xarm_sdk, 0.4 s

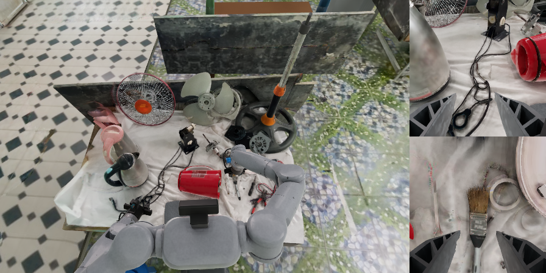R 405 -200 46, -4 -1 -100, 15 -99 0, 39. L 259 297 154, 80 -21 -56, -27 -96 -2, 43. Camera -96 -20 1329, 52 -1 -85, -4 -100 -2
right.set_servo_cartesian([405.4, -200.3, 45.6, -179.9, 2.2, 8.8])
right.set_gripper_position(421)
left.set_servo_cartesian([259.2, 296.8, 154.2, -178.0, -55.7, -17.5])
left.set_gripper_position(465)

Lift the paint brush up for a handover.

right.set_servo_cartesian([402.6, -200.5, 19.9, -179.8, 2.2, 8.2])
left.set_servo_cartesian([259.3, 297.7, 153.8, -177.9, -55.7, -17.5])
left.set_gripper_position(461)
